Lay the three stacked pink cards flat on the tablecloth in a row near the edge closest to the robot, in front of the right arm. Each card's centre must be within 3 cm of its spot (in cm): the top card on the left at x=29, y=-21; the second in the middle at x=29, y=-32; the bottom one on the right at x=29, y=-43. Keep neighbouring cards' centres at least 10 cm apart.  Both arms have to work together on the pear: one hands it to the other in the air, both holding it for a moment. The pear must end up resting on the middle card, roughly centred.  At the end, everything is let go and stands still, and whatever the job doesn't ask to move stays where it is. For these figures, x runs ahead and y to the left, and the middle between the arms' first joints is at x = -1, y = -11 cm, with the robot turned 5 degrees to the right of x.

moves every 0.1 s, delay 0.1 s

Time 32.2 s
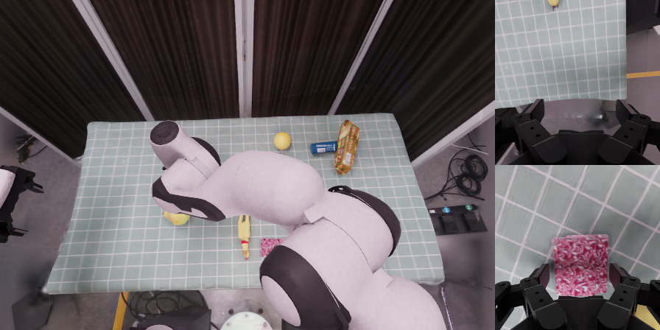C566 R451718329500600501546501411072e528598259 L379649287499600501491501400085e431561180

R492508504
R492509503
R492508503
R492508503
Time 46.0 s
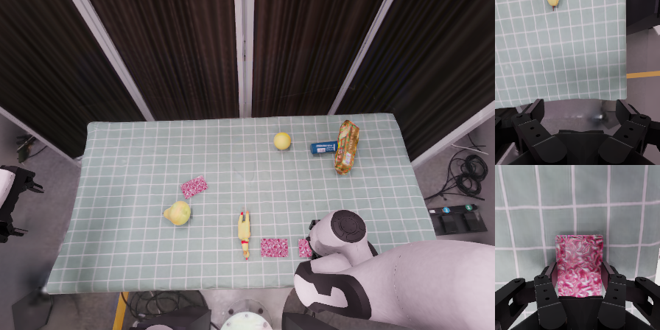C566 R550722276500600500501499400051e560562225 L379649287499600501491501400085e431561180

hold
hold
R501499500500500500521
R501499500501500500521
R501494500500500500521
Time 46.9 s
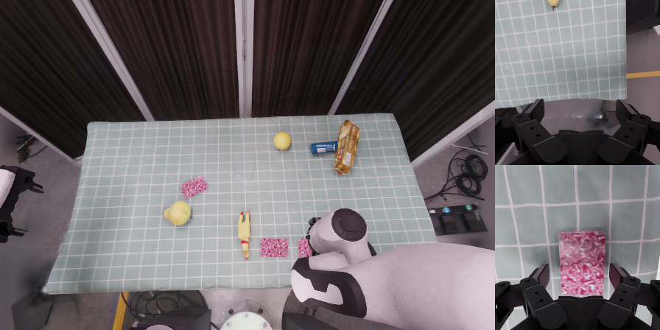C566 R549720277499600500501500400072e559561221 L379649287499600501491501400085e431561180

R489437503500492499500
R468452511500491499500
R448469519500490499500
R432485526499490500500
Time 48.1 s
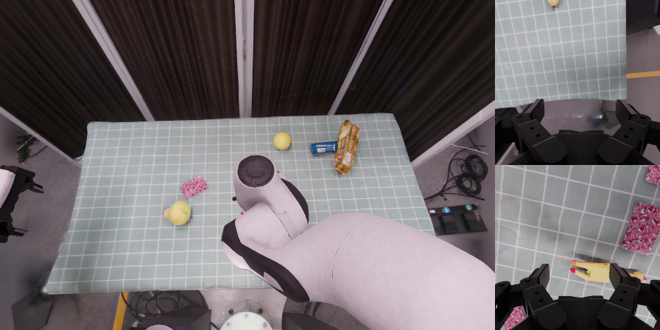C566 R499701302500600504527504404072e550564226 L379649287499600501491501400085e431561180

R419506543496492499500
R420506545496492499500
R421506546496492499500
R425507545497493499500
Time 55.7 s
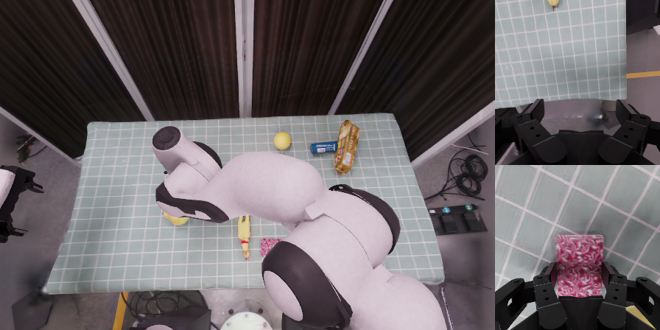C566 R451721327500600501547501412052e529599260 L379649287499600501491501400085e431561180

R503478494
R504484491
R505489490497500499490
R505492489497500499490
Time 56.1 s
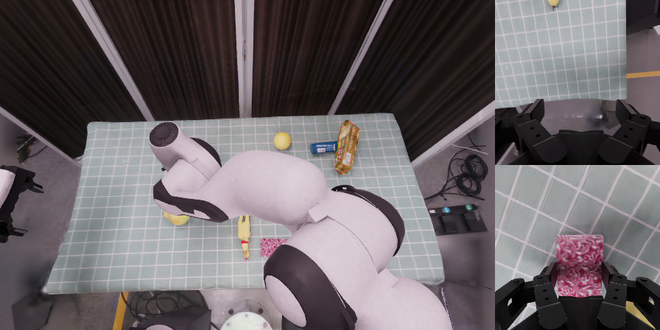C566 R451717329499600503547503412052e529597259 L379649287499600501491501400085e431561180

R505492489497500499490
R505492489497500499490
R504492490497501500490
R504493492
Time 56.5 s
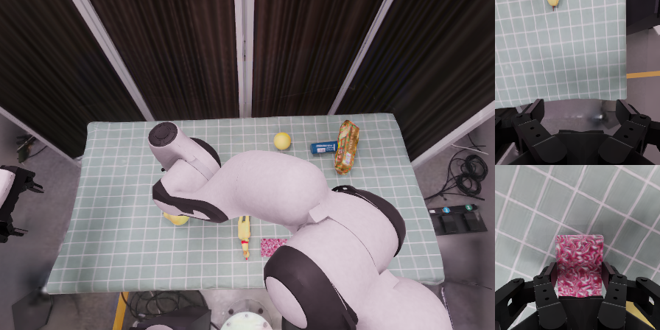C566 R451717328500600502547502412052e529596259 L379649287499600501491501400085e431561180

R503496496
R503499498
hold
R500502500
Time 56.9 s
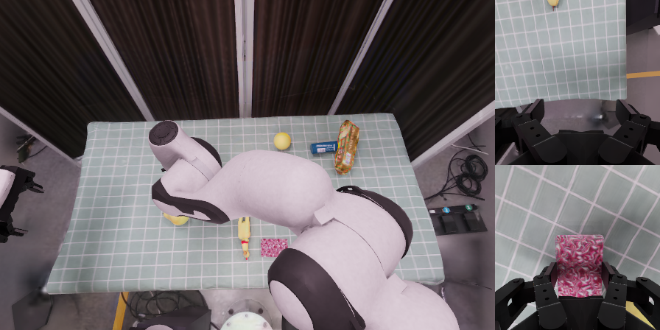C566 R452715326500600500546500411052e530594258 L379649287499600501491501400085e431561180

R498502501
R497501502
R497501502
R498501502
R498501502
R498501502
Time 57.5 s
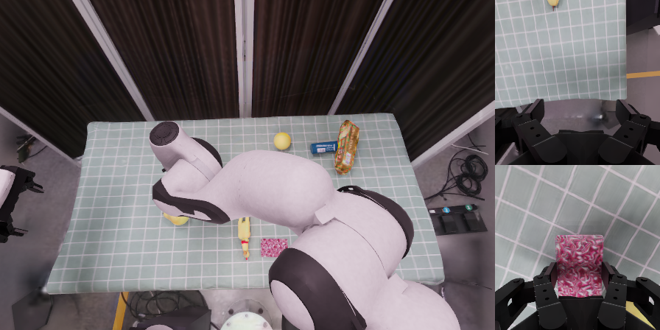C566 R452715326500600500546500411052e531594258 L379649287499600501491501400085e431561180

R498501502
R499490502
R501480501500502500490
R515466495500504500490
R531455489500506499490
R558462477500507498490
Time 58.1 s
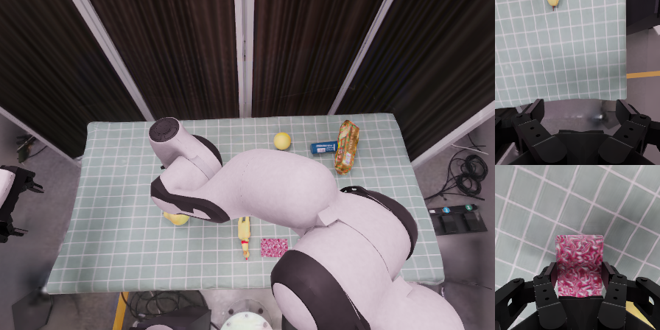C566 R452712326498600500545501411052e531593257 L379649287499600501491501400085e431561180

R579473466500508497490
R593485458500508497490
R597494454501508499490
R597496452501508499490
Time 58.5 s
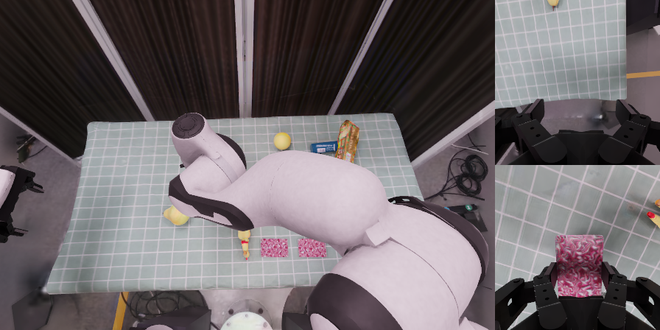C566 R471703321499600499537499407052e541579248 L379649287499600501491501400085e431561180

R596496452502508499490
R593494453502508499490
R591493454503508499490
R590493455503508499490
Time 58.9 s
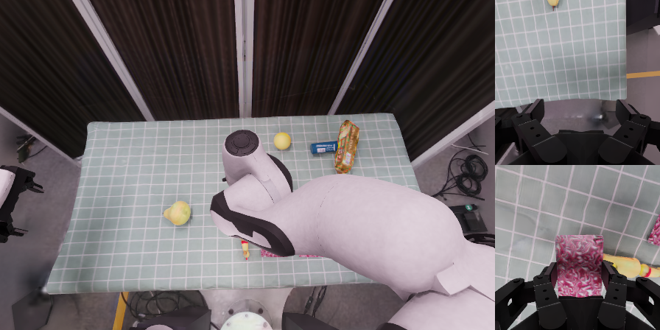C566 R495704311499600497531498405052e549569237 L379649287499600501491501400085e431561180

R590493456503507499490
R591493457504507499490
R591493459504508499490
R591493459504508498490
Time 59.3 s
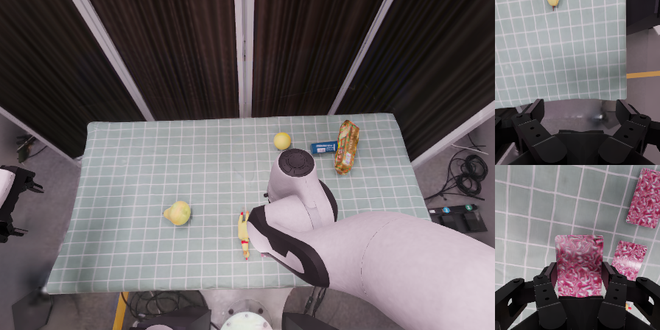C566 R525703299499600497522497402052e554561221 L379649287499600501491501400085e431561180

R589494460504508498490
R588494460503507499487
R587495461503507499487
R583495463503507499487
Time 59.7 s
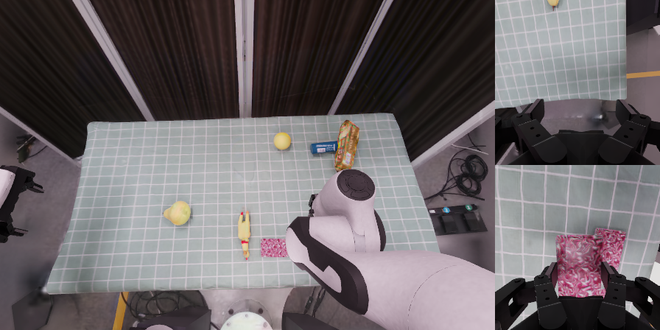C566 R552703288499600497514497401051e556558208 L379649287499600501491501400085e431561180

R580497464503507499490
R562511472503507499490
R546525478503506499490
R525540487502505499490
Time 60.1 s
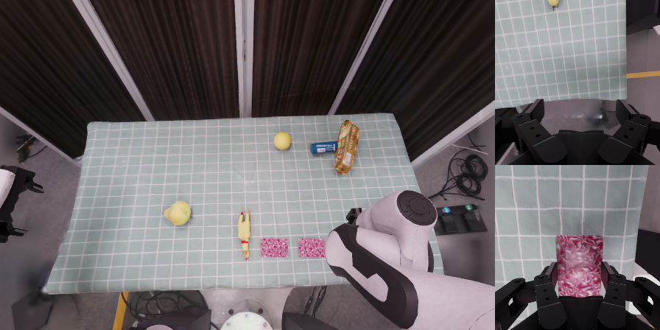C566 R575704278499600499505499400051e559557202 L379649287499600501491501400085e431561180

R511550493500503499490
R503548498
R501542500
R501532503
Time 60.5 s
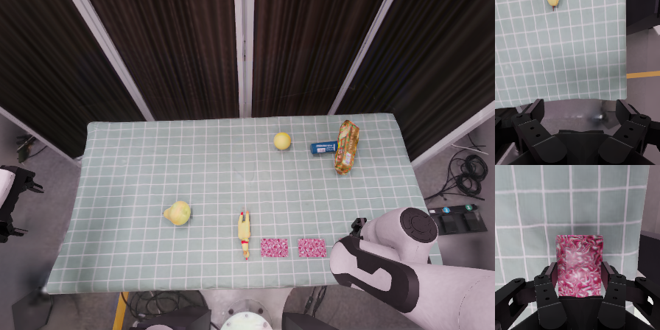C566 R579714275500600500503500400051e564559213 L379649287499600501491501400085e431561180

R502524505
R503515506
R503509506
R502505505
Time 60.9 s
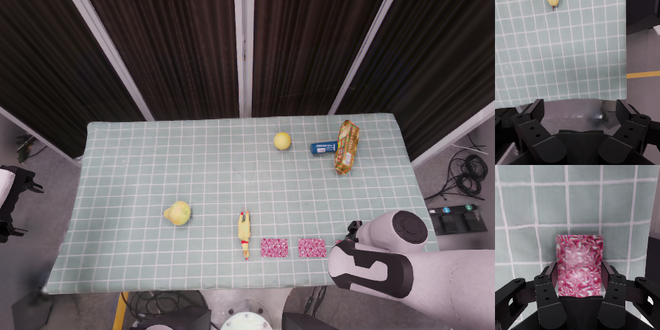C566 R579721275499600499503499400051e567561222 L379649287499600501491501400085e431561180

R502503505
R501503504
R501503504
R501503503
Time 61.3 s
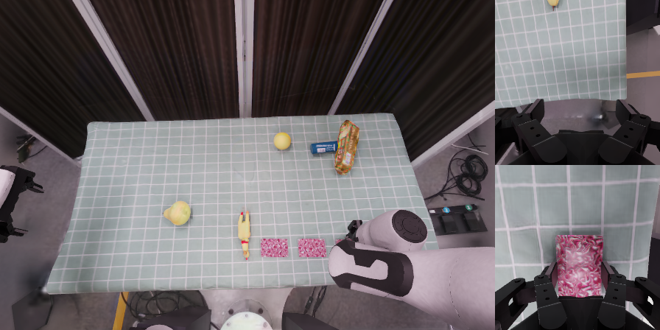C566 R579721275499600499502499400051e568562223 L379649287499600501491501400085e431561180

R500503502
R499502501
hold
hold
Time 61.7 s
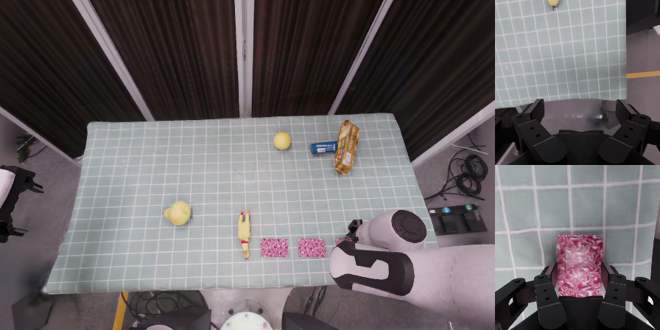C566 R580722276500600500501500400051e569562224 L379649287499600501491501400085e431561180

hold
hold
hold
hold
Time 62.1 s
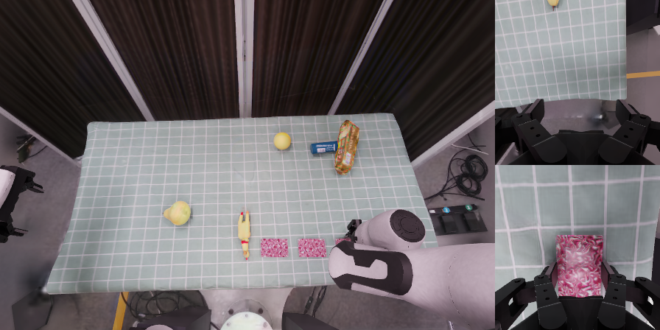C566 R579722276500600500501500400051e568562224 L379649287499600501491501400085e431561180

R501499500500500500534
R500499500500500500534
R500494500500500500534
R500489500500500500525
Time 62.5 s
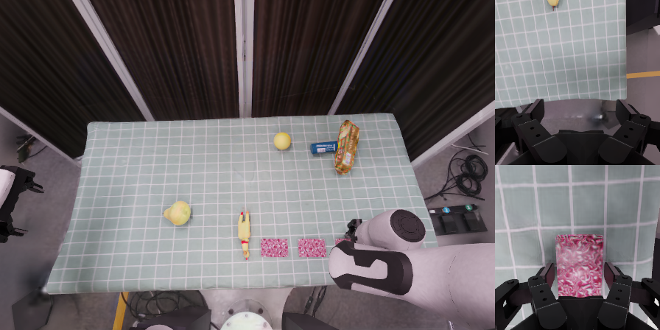C566 R579722276500600500501500400065e568562224 L379649287499600501491501400085e431561180

R500467500500501500516
R500447498500501500507
R492431499
R484422499
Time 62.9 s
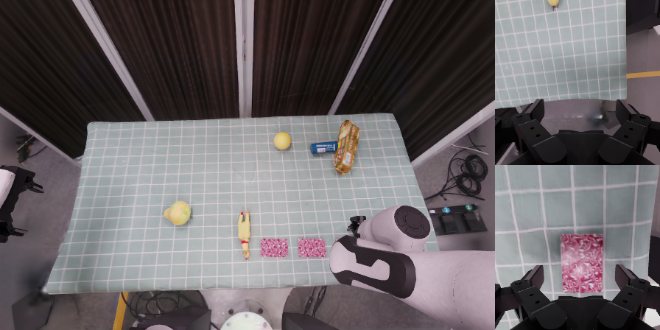C566 R580716277500600499499499400085e565560217 L379649287499600501491501400085e431561180

R460437501501500500500
R438455503
R419477504
R410492504
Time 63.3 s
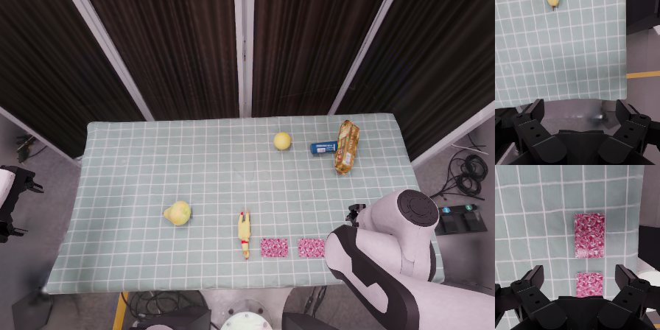C566 R570698281501600502500502400085e557557196 L379649287499600501491501400085e431561180

R409499505497502501500
R410501509497503501500
R410502513497503502500
R409503514496503502500
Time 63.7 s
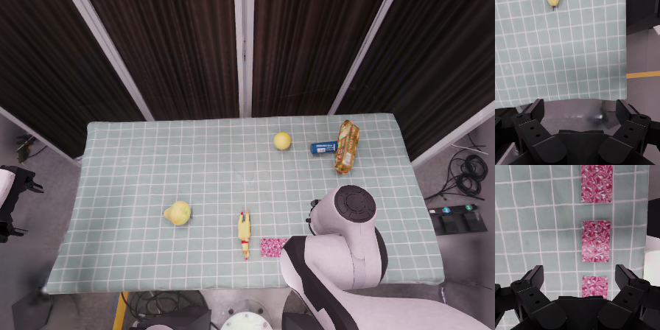C566 R543696284502600504500504400085e553558195 L379649287499600501491501400085e431561180

R409504515495503502500
R409505515495503502500
R410505517495503501500
R410506517495502501500
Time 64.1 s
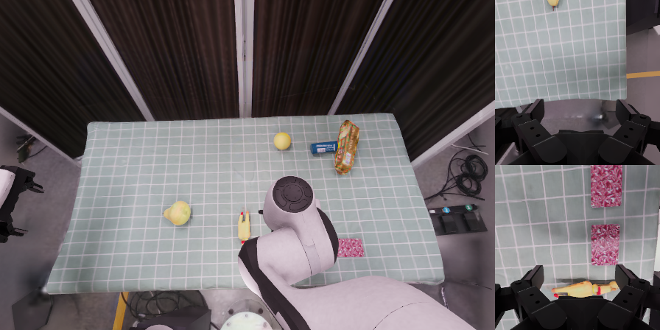C566 R515696289501600504497504400085e550558205 L379649287499600501491501400085e431561180

R410506517495502501500
R410507517495502500500
R409507518495503500500
R409507518495503500500
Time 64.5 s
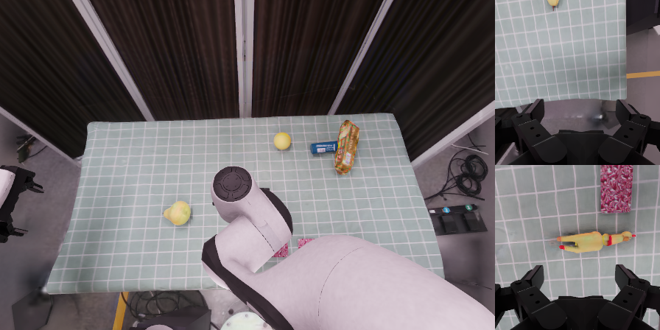C566 R489696293500600504496504400085e548562220 L379649287499600501491501400085e431561180

R409506519495502500500
R410506521495502499500
R423510520496502499500
R435515519496502498500
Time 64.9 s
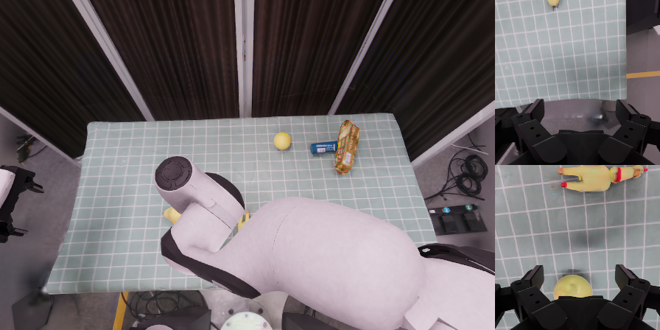C566 R465696297499600503495503400085e542568234 L379649287499600501491501400085e431561180

R458521515497502498500
R476524511497501498500
R490517508498501498500
R498508506
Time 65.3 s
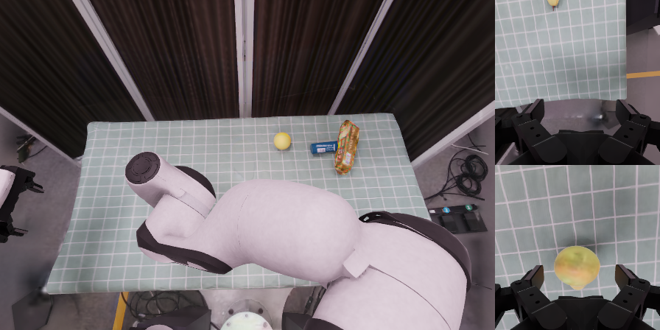C566 R448701300498600502493501400085e534578244 L379649287499600501491501400085e431561180

R500500504
R499495503
R499494501
R500495501
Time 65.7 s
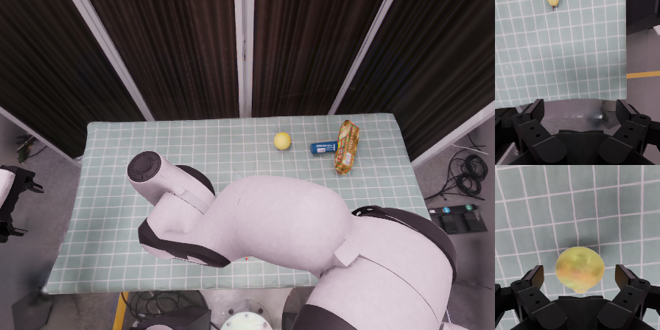C566 R448704301499600500493500400085e533580246 L379649287499600501491501400085e431561180

R501496500
R501497499
hold
hold
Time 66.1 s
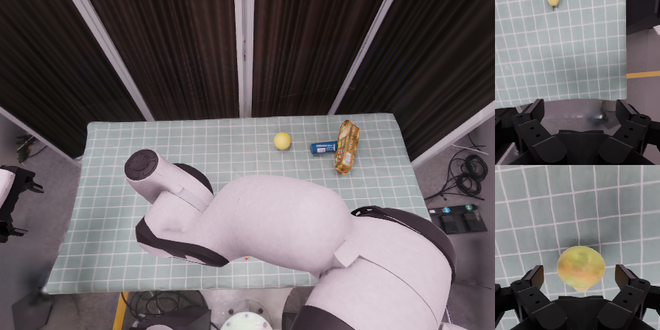C566 R448703302500600500493500400085e533580246 L379649287499600501491501400085e431561180

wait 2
R499506498
R498513497
R498525497
R498536497
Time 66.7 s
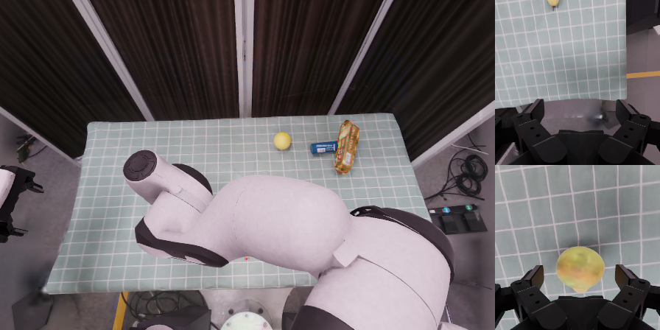C566 R448704301501600500493500400085e533581246 L379649287499600501491501400085e431561180

R498539499
R497537502
R497528504
R496519505
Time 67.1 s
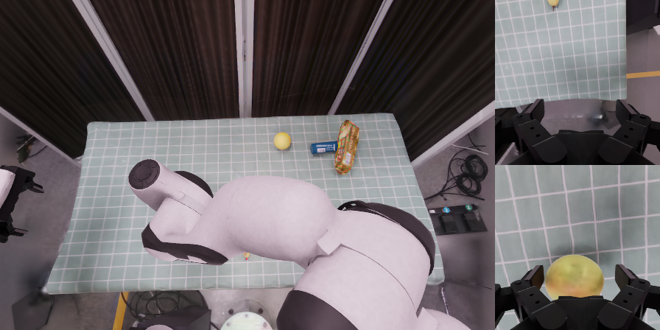C566 R448713300503600499493499400085e531584249 L379649287499600501491501400085e431561180

R495511506
R495506506501500503500
R495504506
R495504505
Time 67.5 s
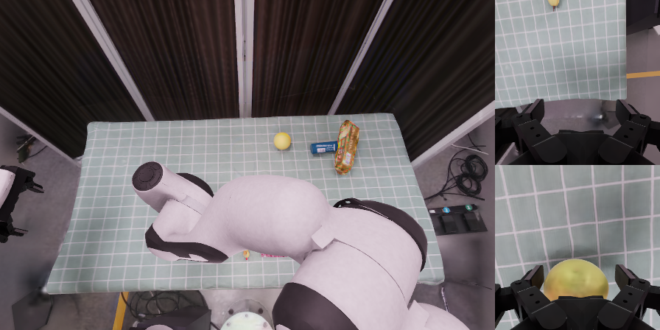C566 R448716300502600499493499400085e530586250 L379649287499600501491501400085e431561180

R496504504
R496505504
R497505503501500502460
R498504502501500501460
